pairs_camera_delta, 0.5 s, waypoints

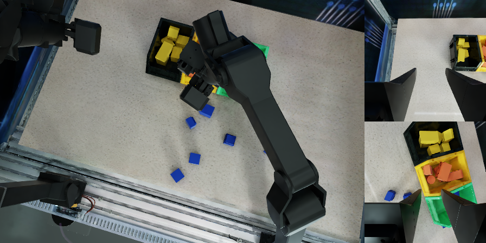R 62 -127 610, -12 -17 98, 57 -82 -7, 33. L -250 -215 542, 15 -37 92, 96 27 -5, 49. Camera 750, 0 -20 -98

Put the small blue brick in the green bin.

R: position x=-32 y=+108 z=+96 rotation rx=-21.0 ry=+5.5 rz=+22.3 grip=+3 | L: position x=+0 y=+0 z=+0 rotation rx=+0.1 ry=+0.0 rz=+0.1 grip=+1
